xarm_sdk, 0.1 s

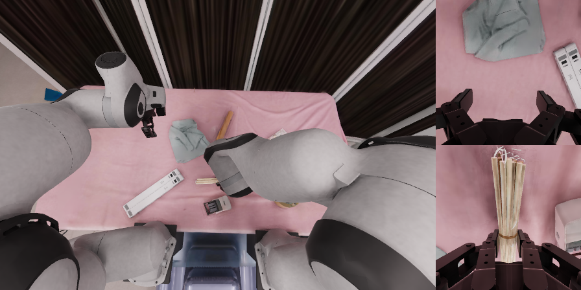R 252 -3 42, -4 42 -91, -100 -9 0, 23. L 423 268 200, -1 0 -100, -98 -20 1, 84. Camera 93 6 871, 36 1 -93, 5 -100 1
right.set_servo_cartesian([252.3, -3.4, 42.0, 179.9, 25.2, -85.1])
right.set_gripper_position(231)
left.set_servo_cartesian([423.4, 267.5, 200.0, 179.5, 0.0, -78.7])
left.set_gripper_position(845)

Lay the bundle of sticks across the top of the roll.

right.set_servo_cartesian([247.8, -10.9, 81.6, 179.6, 25.1, -85.2])
right.set_gripper_position(0)
left.set_servo_cartesian([423.4, 267.4, 200.0, 179.5, 0.0, -78.7])
left.set_gripper_position(850)
